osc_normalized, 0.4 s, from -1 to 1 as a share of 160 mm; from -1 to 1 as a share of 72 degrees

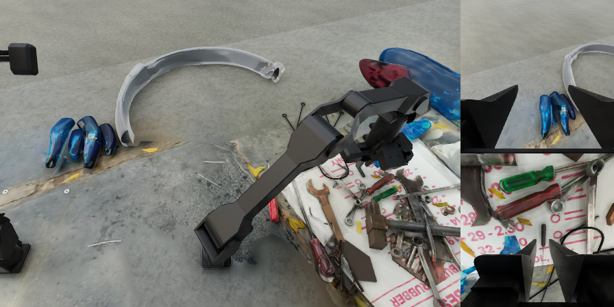R 233 -638 21, -1 3 -100, -18 98 3, 21. L 353 229 268, 74 0 -67, -1 -100 -1, 86. Camera -243 -249 674, 62 -3 -78, -3 -100 1

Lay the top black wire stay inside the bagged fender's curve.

[0.091, 0.145, 0.181, 0.001, 0.001, 0.000, 0.52, 0.000, 0.000, 0.000, 0.000, 0.000, 0.000, -1.00]
